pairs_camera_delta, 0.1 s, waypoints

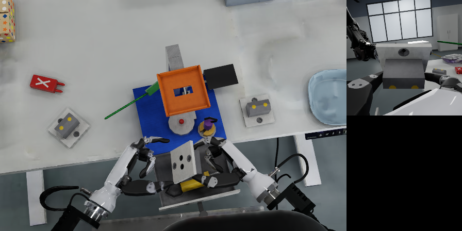R 43 100 1053, -98 1 -22, -10 -92 39, 51, tips -15 110 193, -15 185 201, -26 128 150, -48 134 144, -69 139 137. L -11 93 1030, 91 -24 -35, -9 -91 39, 83, tips 56 105 193, 57 206 200, 60 136 146, 80 139 136, 101 145 128. Camera 1181, 0 -29 -96

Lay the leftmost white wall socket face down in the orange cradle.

R: position x=+14 y=-1 z=-25 rotation rx=+6.1 ry=+5.0 rz=-6.1 grip=-18 thumb thumb_x=+0 thumb_y=-1 thumb_z=+0 index index_x=+0 index_y=+0 index_z=+0 | L: position x=-2 y=+1 z=+0 rotation rx=-0.2 ry=-0.4 rz=-0.2 grip=+5 thumb thumb_x=+0 thumb_y=+0 thumb_z=+0 index index_x=+0 index_y=+0 index_z=+0
